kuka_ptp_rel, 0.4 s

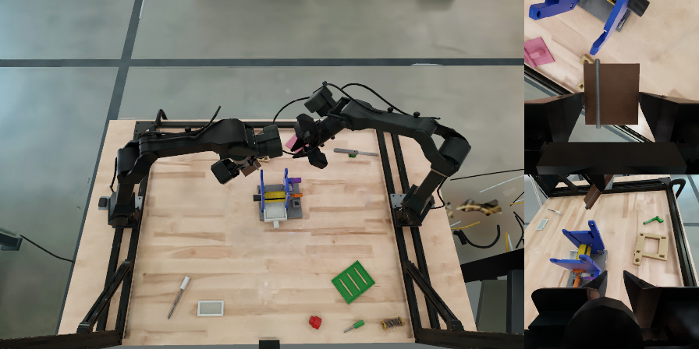R joints -39 99 71 -35 -34 -36, 177 -86 151, -19 65 -73, 98 15 -13, 23. L joints 11 116 114 -81 -17 -112, 122 65 195, 31 -6 -95, -52 83 -23, 59. Camera -302 28 1027, 42 -1 -91, 0 -100 1

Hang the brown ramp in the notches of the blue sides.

R: GRIP(23.1)
L: PTP_REL {A1 -1.57, A2 1.72, A3 2.55, A4 0.50, A5 -0.63, A6 -10.39}
L: GRIP(19.1)
